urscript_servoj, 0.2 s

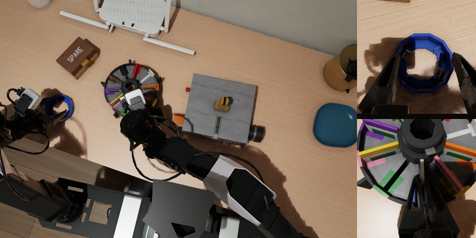R joints 67 139 -104 2 -28 15, 308 184 57, 64 46 -61, 58 -81 0, 3. L joints 50 97 -24 -7 -51 61, 256 420 43, 69 -33 -64, -39 -92 5, 60. Camera 99 21 929, 22 5 -98, 21 -98 0
servoj([1.1703, 2.4215, -1.8116, 0.0390, -0.4878, 0.2555]) # right
rq_move(246) # right
servoj([0.8777, 1.6921, -0.4225, -0.1189, -0.8843, 1.0612]) # left
rq_move(91) # left

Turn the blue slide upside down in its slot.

servoj([1.1745, 2.4052, -1.8661, 0.1088, -0.4916, 0.2579]) # right
rq_move(255) # right
servoj([0.8161, 1.6600, -0.5216, 0.0219, -0.8888, 0.9155]) # left
rq_move(190) # left
